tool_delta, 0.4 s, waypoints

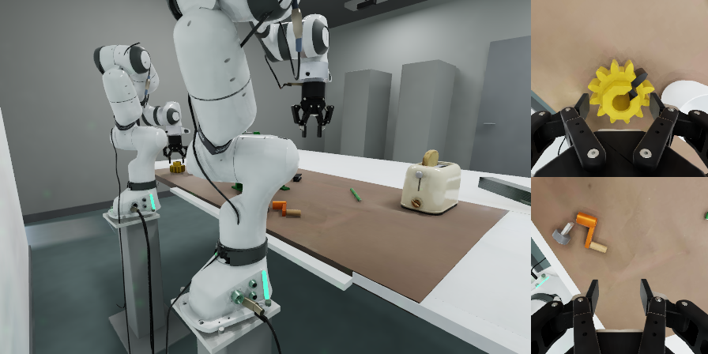R 152 56 900, 0 100 -1, 97 0 24, 51. L -526 266 1591, 0 100 1, 100 0 2, 75. Camera 327, 0 22 98, 100 0 0

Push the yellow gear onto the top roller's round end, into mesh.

R500500500500500500501 L501501498500500501501
